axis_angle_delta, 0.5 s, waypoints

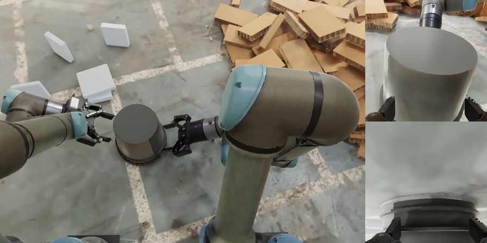R 407 46 41, 1 87 -49, -100 1 0, 87. L 411 220 125, -4 -84 -54, -99 -3 13, 88. Camera -4 -18 1017, 44 0 -90, -1 -100 0

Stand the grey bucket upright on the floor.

right position: 0.3 0.0 -0.7; rotation: -1.00 0.02 0.02 1.3
left position: 0.1 -0.2 -0.1; rotation: 0.25 -0.92 -0.31 3.6
